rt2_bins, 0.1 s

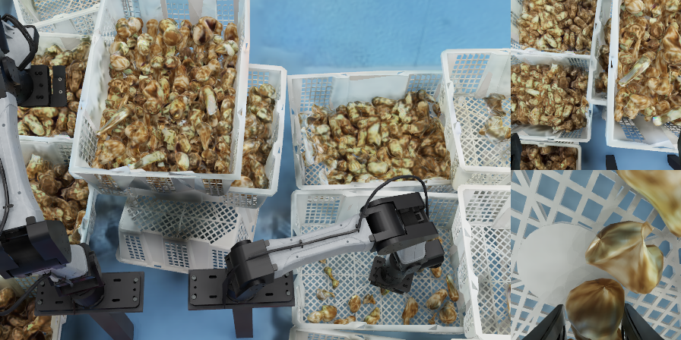R 95 -514 34, -1 2 -100, -37 -93 -2, 37. L 276 197 702, 49 1 -87, 1 -100 -1, 98. Camera -352 -164 1627, 44 -2 -90, -4 -100 0

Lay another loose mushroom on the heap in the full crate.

0 128 128 128 127 128 128 175 128 128 128 128 128 128 0
